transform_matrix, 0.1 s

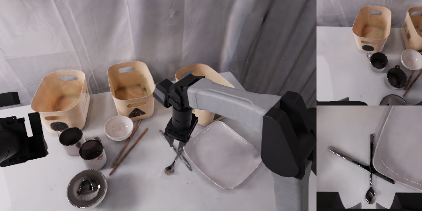R 340 -99 103, 14 -11 -98, -71 -71 -2, 26. L 337 295 249, 76 -1 -65, -1 -100 0, 74. Camera -24 63 703, 67 -19 -72, -27 -96 0
right matrix: 0.693 -0.707 0.141 0.340 -0.699 -0.707 -0.108 -0.099 0.176 -0.024 -0.984 0.103; gripper: 0.026
left matrix: 0.653 -0.009 0.757 0.337 -0.005 -1.000 -0.007 0.295 0.757 0.000 -0.653 0.249; gripper: 0.074

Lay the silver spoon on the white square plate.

right matrix: 0.698 -0.707 0.111 0.336 -0.697 -0.707 -0.116 -0.098 0.161 0.004 -0.987 0.098
